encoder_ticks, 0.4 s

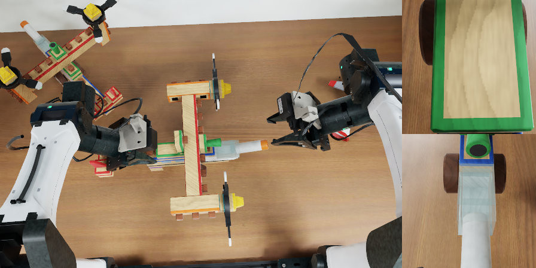R joints -4 91 85 -89 -53 -97, 270 -131 271, -2 80 -60, 100 1 -1, 41. L joints 1 90 67 -68 45 91, 266 137 182, 0 -71 -70, -100 -2 1, 32. Camera 30 27 893, 36 -1 -93, -5 -100 -1
2000,3087,3010,1033,1448,944,41,2060,3076,2811,1280,2560,3086,32

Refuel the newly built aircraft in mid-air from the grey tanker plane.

1966,3112,3055,995,1458,925,42,2060,3076,2812,1280,2560,3086,0
